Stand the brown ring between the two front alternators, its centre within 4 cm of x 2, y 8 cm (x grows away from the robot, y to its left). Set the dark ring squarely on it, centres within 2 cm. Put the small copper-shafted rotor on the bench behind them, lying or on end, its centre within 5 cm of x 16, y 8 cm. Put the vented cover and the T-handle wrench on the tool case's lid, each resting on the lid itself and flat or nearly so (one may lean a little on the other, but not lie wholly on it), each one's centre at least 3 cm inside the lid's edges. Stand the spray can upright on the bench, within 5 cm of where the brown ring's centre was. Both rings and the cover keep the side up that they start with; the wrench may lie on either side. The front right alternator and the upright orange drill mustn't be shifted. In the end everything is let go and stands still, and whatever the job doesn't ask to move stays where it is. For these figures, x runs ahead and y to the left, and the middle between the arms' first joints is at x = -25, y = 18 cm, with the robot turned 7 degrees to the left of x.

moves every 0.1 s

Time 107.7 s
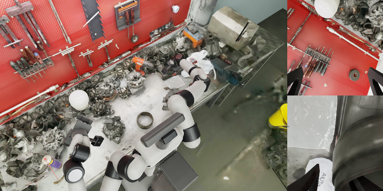C559 R567788481522597514444500583033e580704393 L424697329454562563452542423090e452725234

R501500500500500500461
R501500500500500500475
R499500500500500500491
R499500500500500500491
R498500500500500500491
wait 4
R499495500
R499490500
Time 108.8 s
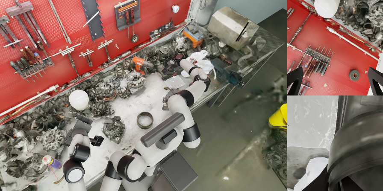C559 R567788481522596514444501583011e581704393 L424697329454562563452542423090e452725234

R499480499
R497470499
R489468493502498502491
R482468488503498502491
R484473486504499501491
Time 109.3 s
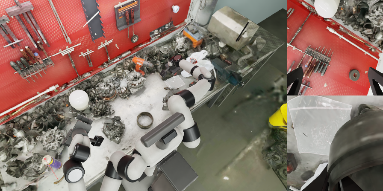C559 R561784471522597509440506580011e586698391 L424697329454562563452542423090e452725234

R490477486505500501491
R490479485505500501491
R487479484505500501491
R484478484505500502491e513484490
R484477485505500503491e512485490
